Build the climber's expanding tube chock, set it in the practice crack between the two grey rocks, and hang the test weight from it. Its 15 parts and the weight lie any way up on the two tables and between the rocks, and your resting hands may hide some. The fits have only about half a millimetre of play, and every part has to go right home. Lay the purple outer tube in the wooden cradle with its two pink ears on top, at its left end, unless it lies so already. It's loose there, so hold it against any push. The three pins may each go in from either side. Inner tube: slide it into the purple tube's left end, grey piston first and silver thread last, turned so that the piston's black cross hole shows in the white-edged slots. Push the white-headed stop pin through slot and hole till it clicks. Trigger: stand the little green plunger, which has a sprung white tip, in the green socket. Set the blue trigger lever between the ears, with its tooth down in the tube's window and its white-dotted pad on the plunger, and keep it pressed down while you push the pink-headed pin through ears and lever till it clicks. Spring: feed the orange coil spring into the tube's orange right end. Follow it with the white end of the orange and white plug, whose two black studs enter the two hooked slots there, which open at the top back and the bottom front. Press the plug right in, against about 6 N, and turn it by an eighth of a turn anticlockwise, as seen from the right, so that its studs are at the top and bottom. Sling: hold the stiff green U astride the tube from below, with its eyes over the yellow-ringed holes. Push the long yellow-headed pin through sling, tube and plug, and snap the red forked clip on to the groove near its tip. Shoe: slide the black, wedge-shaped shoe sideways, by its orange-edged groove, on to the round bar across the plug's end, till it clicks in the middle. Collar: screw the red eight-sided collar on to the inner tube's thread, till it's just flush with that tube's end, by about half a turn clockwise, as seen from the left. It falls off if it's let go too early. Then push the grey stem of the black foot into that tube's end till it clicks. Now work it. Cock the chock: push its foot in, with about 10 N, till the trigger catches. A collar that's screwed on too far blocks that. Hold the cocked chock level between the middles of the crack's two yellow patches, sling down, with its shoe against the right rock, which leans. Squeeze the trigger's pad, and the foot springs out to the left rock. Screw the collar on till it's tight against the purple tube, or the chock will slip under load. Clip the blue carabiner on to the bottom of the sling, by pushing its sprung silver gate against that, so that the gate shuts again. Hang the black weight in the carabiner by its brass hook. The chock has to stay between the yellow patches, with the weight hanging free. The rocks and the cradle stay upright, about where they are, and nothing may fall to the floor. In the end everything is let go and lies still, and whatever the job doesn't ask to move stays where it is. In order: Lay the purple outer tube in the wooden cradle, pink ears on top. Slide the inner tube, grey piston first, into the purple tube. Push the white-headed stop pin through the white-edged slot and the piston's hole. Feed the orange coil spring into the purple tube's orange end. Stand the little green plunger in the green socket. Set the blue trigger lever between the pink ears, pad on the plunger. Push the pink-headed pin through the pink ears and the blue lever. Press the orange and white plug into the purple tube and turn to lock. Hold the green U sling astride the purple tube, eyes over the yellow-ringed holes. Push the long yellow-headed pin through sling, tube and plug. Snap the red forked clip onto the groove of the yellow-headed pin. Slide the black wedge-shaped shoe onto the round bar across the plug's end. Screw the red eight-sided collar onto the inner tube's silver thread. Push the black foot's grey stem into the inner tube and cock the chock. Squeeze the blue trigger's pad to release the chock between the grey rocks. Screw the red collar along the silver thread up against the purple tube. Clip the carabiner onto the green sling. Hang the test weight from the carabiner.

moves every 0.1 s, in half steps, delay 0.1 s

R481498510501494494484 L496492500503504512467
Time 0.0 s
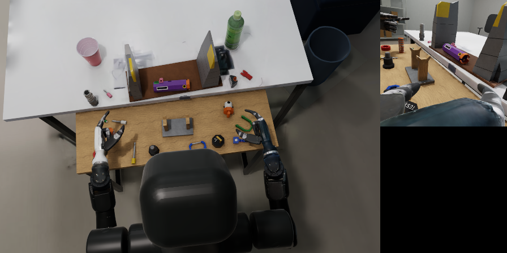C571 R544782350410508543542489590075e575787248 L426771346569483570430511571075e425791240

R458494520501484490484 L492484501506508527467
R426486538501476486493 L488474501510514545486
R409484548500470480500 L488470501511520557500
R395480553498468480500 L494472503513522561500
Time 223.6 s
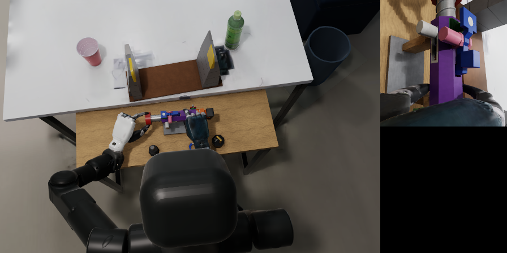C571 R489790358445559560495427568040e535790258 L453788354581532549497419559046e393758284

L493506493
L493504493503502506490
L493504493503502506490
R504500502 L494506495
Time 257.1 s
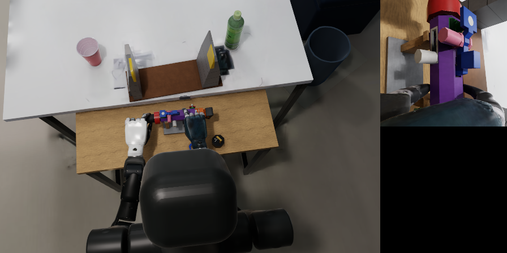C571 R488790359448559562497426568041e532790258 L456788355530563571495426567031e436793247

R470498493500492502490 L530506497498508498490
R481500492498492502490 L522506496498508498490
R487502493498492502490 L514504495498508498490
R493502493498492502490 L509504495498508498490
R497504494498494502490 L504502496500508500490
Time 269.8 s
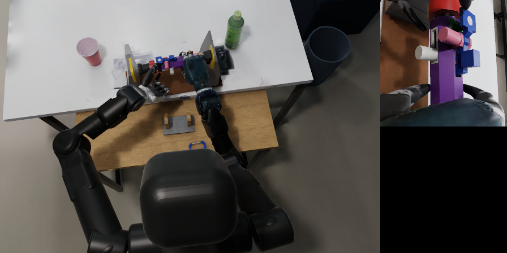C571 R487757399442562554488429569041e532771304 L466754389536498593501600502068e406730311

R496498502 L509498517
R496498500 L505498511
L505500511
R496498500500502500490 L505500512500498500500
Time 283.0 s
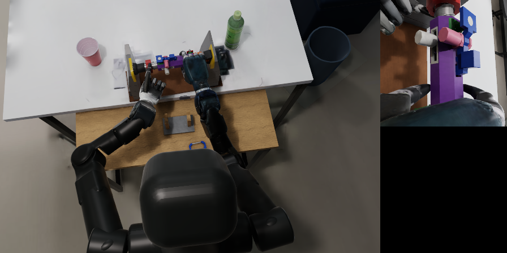C571 R487756399443561555490429569041e531771304 L458756395513454588488587548046e414753304

L496520496563498510490
L496520496563498510490
L496520496554498507490
L496518498544496504490
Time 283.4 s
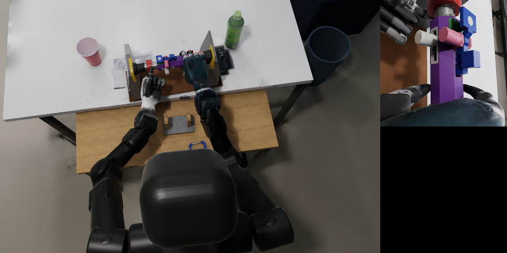C571 R487756399443561555490429569041e531771304 L459756395520420556483553583046e425769296

L494518499522496500490
L492516499505496494490
L492510499
L494512499
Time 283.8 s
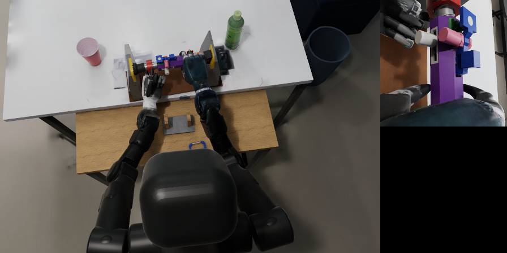C571 R487756399443561555490429570041e531771304 L459756395520412542482539590046e437772295

L492512499
L492512499
L494510499
L494510497
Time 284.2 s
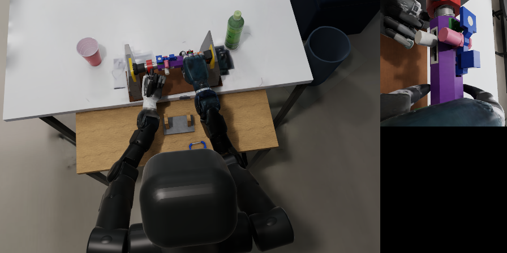C571 R487756399443561555490429570041e531771304 L459757395520411542482539590046e437772295

L496510498
L496508498
L496508498
L496508498
L496508498
L496508498
L496508498
L496508498
L496508498
L496508498
L496508498498500500532
L496508498498500500532
L498506498498500500518
L502490502502500500505
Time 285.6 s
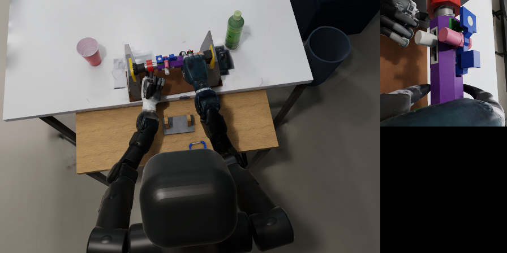C571 R487756399443561555490429570041e531771304 L458760394520412544481541589067e437773294

L504486504
L506488503
L504494502
hold
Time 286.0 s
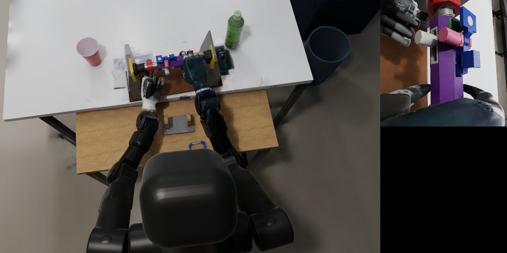C571 R487756399443561555490429570041e531771304 L458759395520412544481540590068e437773295

hold
L503510494498500500500
L505522486494502499500
L504524482472500495500
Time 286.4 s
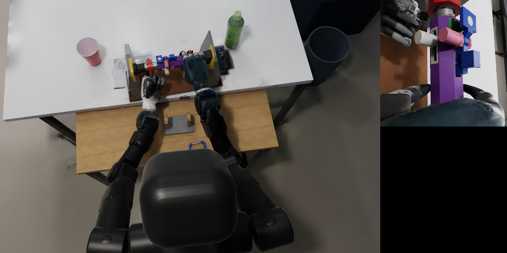C571 R487756399443561555490429570041e531771304 L458759394519412544481540589068e436773294

L504522480453500492500e479540444
L502494476435502488500e478530454
L492480479421498481500
L502458482421500481500
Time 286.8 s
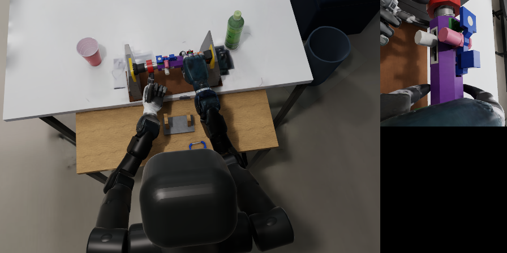C571 R487756399443561555490429570041e531771304 L459765391514438577484576563068e431776289

L499450492421498483500
L501442506427500483500
L476442520428502499500
L460446541441496507500
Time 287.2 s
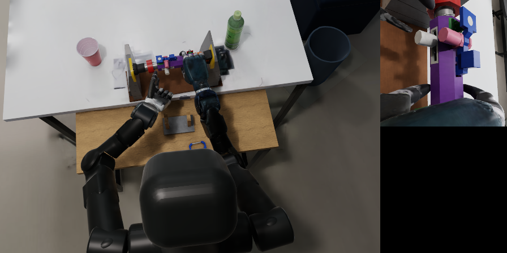C571 R487756400443561555490429570041e531771304 L464763387511491599503600509068e418755304

L465444557461496507500
L474462544486496503500
L486484517
hold
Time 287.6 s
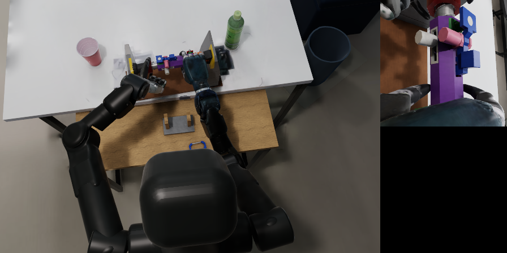C571 R487756400443561555490429570041e531771304 L459756394509515598501599485068e414726316

L502504498
hold
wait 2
L494502497500498502460
L488504497500496502460
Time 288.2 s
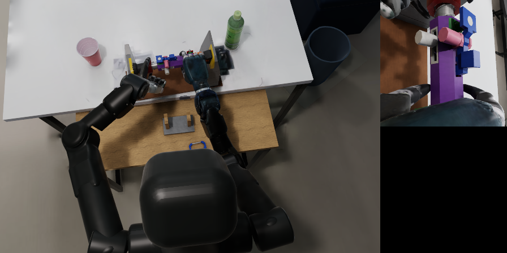C571 R487756400443561555490429570041e531771304 L458756394509515598501599485060e414726316

L488504497500496502479
L492502497500498502484
L494502499516498503484
L496500500530498507484
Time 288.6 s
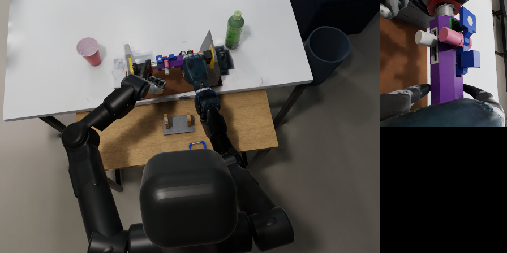C571 R487756400443561555490429570041e531771304 L458756394508513599500599487048e413728315

L498504496549500508490
L500504496563500512490
L501512494566500508490
L499514494566500506490
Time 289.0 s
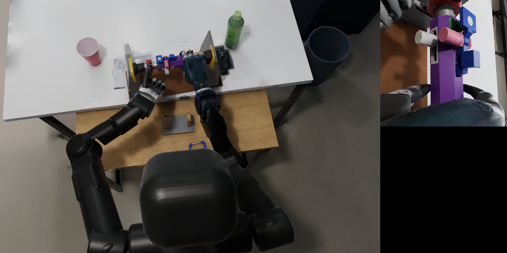C571 R487756400443561555490429570041e531771304 L459756394510477597490597524048e413743309

L497516494566500508490e530614438
L496516496565498510490
L494518495563498510490
L496516498563498510490
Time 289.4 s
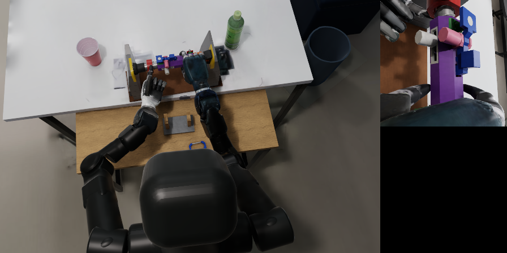C571 R487756400443561555490429570041e531771304 L459757395516434574484572568048e419763299

L494518497554496507490e601562469
L494518499544496504490e610538488
L492514499522496500490
L492512501504496496490
